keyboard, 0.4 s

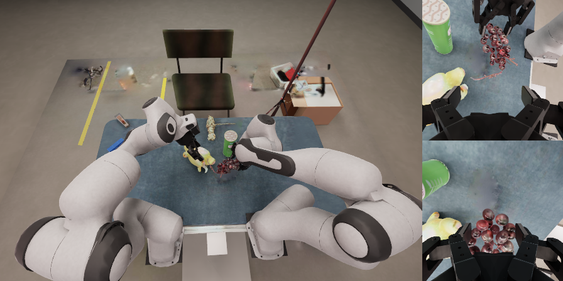R 127 926 416, -25 96 -12, 39 -1 -92, 60. L -50 821 420, 50 85 -17, 21 -31 -93, 85. Camera 1109, 0 86 51, 100 0 0

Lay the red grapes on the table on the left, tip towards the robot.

R> a38 r15 w3 e11 x40 L> d8 f10 s2 i9 e6 j6
